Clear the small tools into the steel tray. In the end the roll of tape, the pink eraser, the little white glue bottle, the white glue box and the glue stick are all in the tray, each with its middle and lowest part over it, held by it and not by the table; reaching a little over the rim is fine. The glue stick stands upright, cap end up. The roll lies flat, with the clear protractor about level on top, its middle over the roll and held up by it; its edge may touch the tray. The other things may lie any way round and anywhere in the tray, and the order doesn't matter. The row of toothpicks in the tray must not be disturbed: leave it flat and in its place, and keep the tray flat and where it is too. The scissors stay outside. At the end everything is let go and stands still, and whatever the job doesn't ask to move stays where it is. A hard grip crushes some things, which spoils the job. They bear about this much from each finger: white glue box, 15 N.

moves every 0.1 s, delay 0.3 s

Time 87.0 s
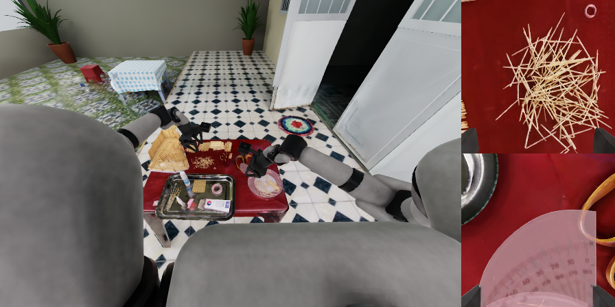C547 R516633346453587518537501593051e597579280 L460626375537593492483498401059e430557291

R468498490501486500500
R470499488500487500500
R469497490501487501500 Le500493501
R469498490501486500500 Le500493501
R470499488500486500500
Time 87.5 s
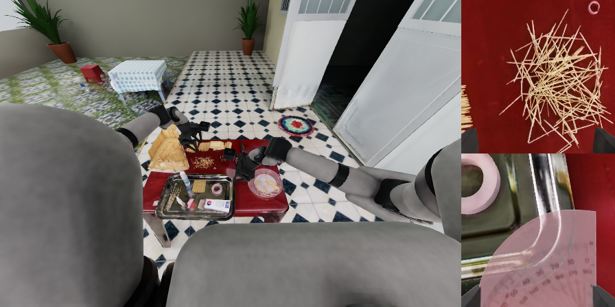C547 R501633339450586507515501599051e592576286 L460625376537593493484499401059e430556291

R473499491500489501500
R480502495501492500500
R483504494500493500500
R486503494500493500500
R489501497501495500500
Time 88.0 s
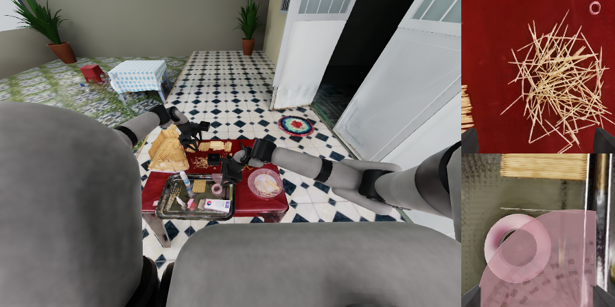C547 R488633334449586497494500600051e585575291 L460625376537593493484499401059e430555291

R493501498501497500500
R495503498500498500500 Le500494501
R497506499 Le500494501
R497507498500498500500
R496507498
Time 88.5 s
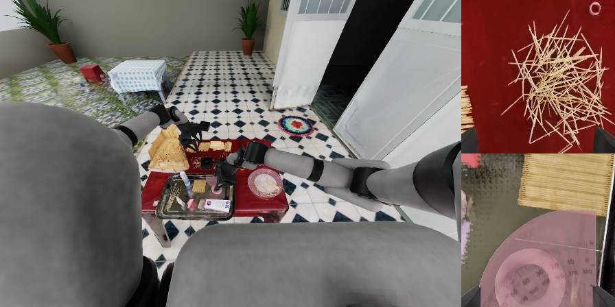C547 R483635331449586493486500599051e581575293 L460625376537593493484499401059e430555291

R497507498499498500500
R498504498
R499502498
R499501498
R499501498
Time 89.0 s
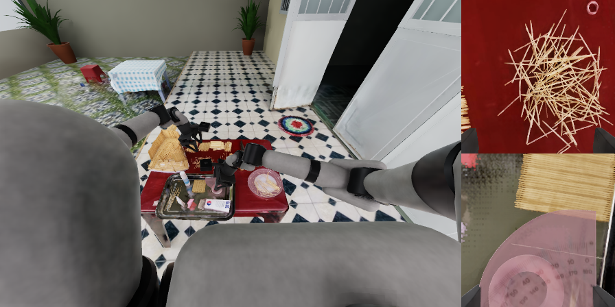C547 R482637332449586493485499599051e580576293 L460626376537593493483499401059e430554292

R498501498
R499501498
hold
hold
hold
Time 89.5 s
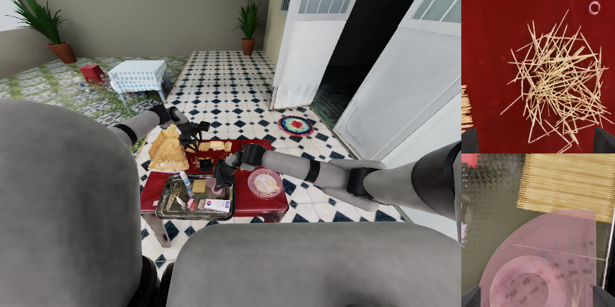C547 R482637331450586492484500599051e580576293 L460625376537593493484499401059e430553292

R500505499
R499509499
R500513499
R500511500
R499506500
R499506501
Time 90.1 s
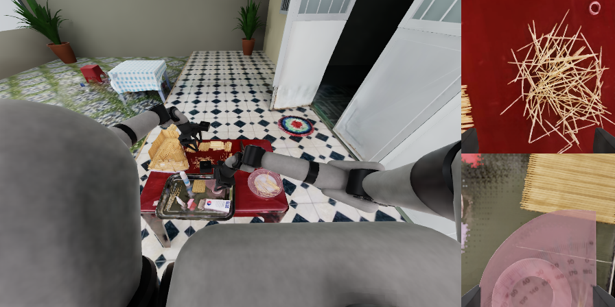C547 R481639331450586492484500599051e579576293 L460625376537593493484499401059e430553292

R499507502
R500506502
R500505502
R499505502
R500505502501500500514
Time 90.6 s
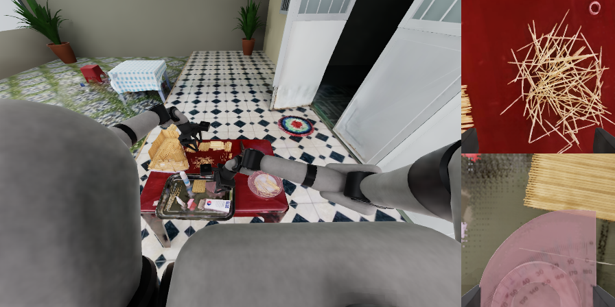C547 R481643330450586490483501599051e579578292 L460625376537593493484499401059e430553292

R500503502
R500500502501501500511
R500500502
hold
hold
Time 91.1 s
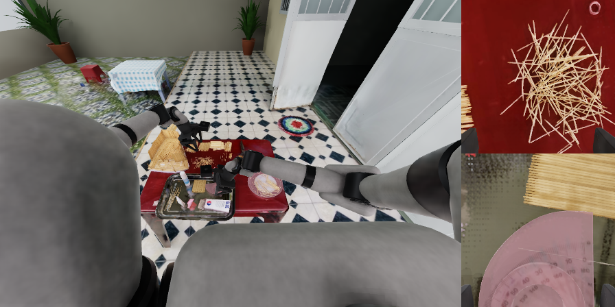C547 R481644330450586491483501599064e578579292 L460625376537593493484499401059e430553292

hold
hold
hold
hold
R503495501
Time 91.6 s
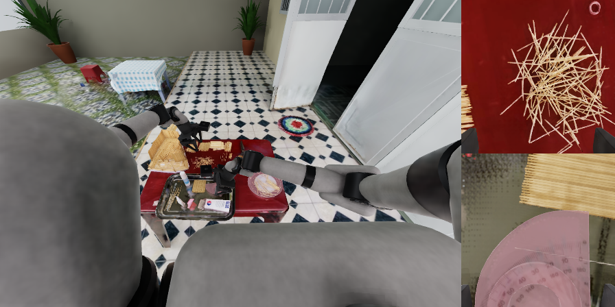C547 R481645330450586492483500599065e579578292 L460625376537593493484499401059e430553292

R506490501
R515479501
R522470503
R535466506
R543467505
R538478502
R527486501
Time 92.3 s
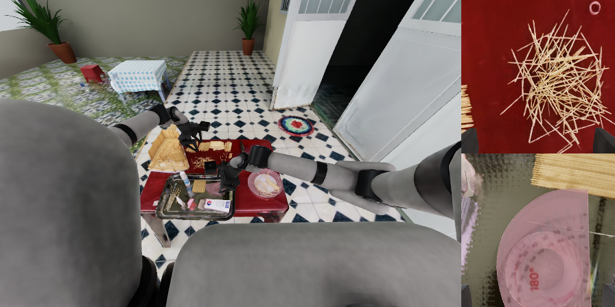C547 R486638330449586491484500599065e583575292 L460625376537593493484499401059e430553292

R516490499
R511491498
R510492500
R507492500
R504494500
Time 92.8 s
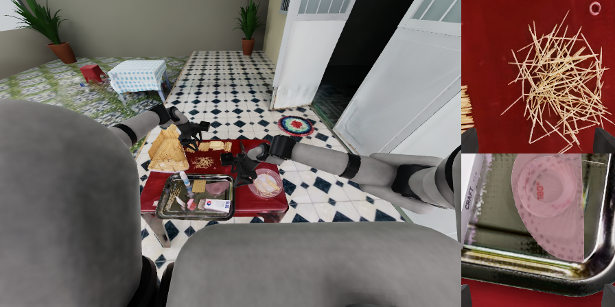C547 R501629331450586492484500599065e596566288 L460625376537593493484499401059e430553292

R503493500
R504493500
R505492500
R506493501
R503494500
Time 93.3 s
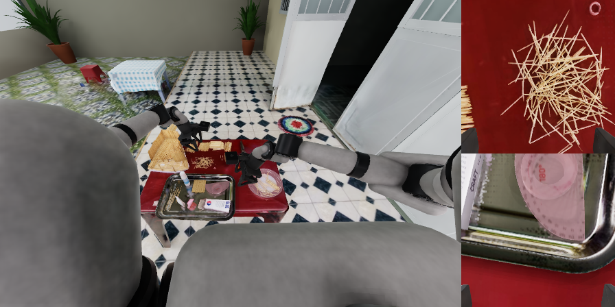C547 R505627331450586492485500599065e599564286 L460625376537593493484499401059e430553292

R500496500
R498496499
R498496499
R498496499
R498497500
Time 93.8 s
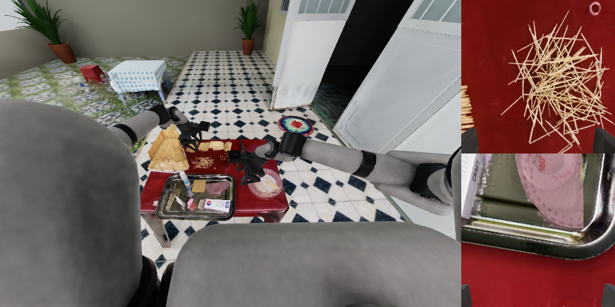C547 R507626331450587492485500599065e601562285 L460625376537593493484499401059e430553292

R499497501
hold
hold
hold
hold
hold
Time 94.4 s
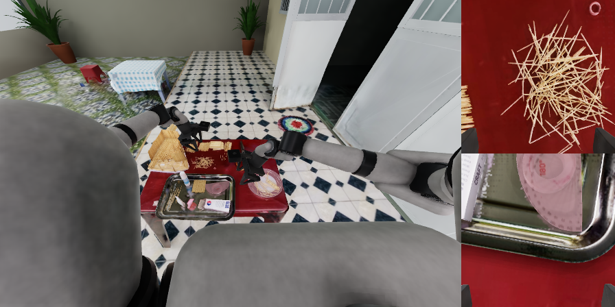C547 R507625331450586492484500599065e601562285 L460625376537593493484499401059e430553292

hold
hold
hold
hold
hold
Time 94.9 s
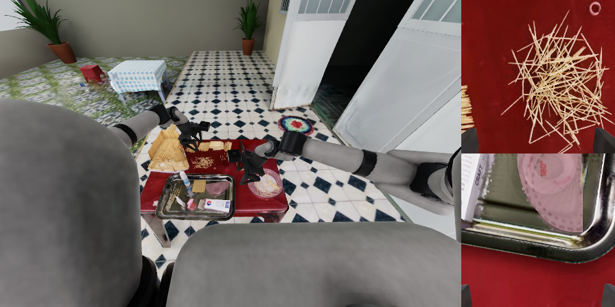C547 R507625331450586492484500599065e601562285 L460625376537593493484499401059e430553292

hold
hold
hold
hold
hold
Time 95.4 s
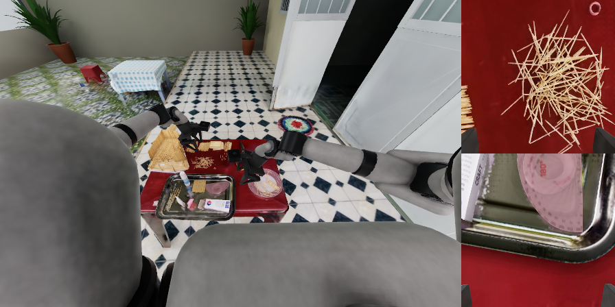C547 R507625331450586492484500599065e601562285 L460625376537593493484499401059e430553292

done
